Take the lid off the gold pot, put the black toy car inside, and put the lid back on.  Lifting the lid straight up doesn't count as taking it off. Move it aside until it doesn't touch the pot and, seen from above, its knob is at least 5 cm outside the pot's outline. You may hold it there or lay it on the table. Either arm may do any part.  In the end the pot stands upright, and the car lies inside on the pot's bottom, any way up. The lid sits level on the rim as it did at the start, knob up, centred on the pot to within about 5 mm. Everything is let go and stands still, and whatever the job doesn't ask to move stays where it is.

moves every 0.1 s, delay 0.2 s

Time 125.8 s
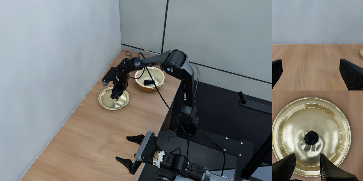C548 R471740457480597510543499590040 L485710364410521539540499592091

R490514508
R492512506
R494507505
R495504505
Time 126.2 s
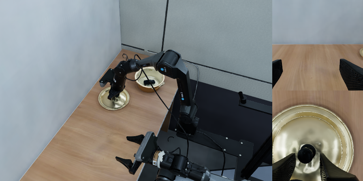C548 R469745459479597511543499590040 L485710364410521539540499592091

R497501504500500501460
R498500504500500500460
R499500503500500500475
R501502502500500499478
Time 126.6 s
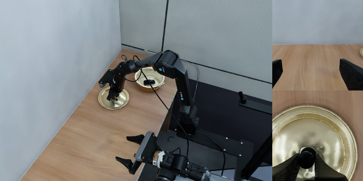C548 R467745460477597512543499590023 L485710364410521539540499592091

R501502502499500499479
R501502501499500499479
R500490500
R500478498
R500459498
R498441499
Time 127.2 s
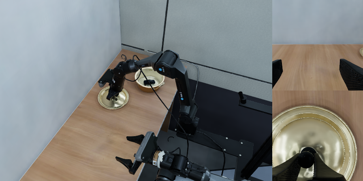C548 R468743459480597511543499590022 L485710364410521539540499592091

R499430500
R501427500501501502490
R515446506500505501490
R528465513500509501490
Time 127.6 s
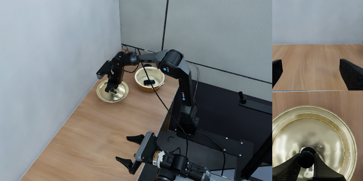C548 R467726460479597511544499590022 L485710364410521539540499592091

R533480517500510500490
R537488520500512500490
R539493521500512500490
R537495519500511500490
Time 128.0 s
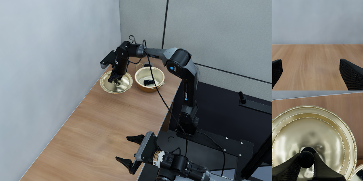C548 R475718464479597513552499585022 L485710364410521539540499592091

R536495519500511501490
R533495519501511501490
R526495516501509501490
R521494514501507502490
